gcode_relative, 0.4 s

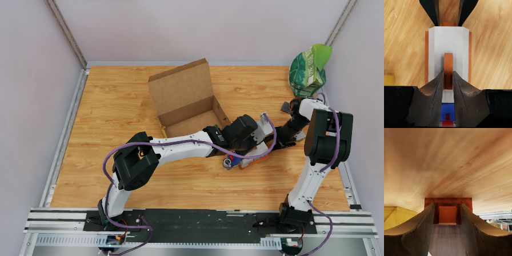R 287 -271 22, -17 38 -91, -91 -40 0, 38. L 247 -189 103, 32 -69 -65, -91 -42 0, 12. Camera -162 10 956, 50 2 -87, 1 -100 -1

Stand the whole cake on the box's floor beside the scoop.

T1 G91 G1 X-2.9 Y6.7 Z-0.5 A0.0 B0.0 C0.0 S37.5
T2 G91 G1 X2.5 Y-5.4 Z0.8 A0.0 B0.0 C0.0 S0.0
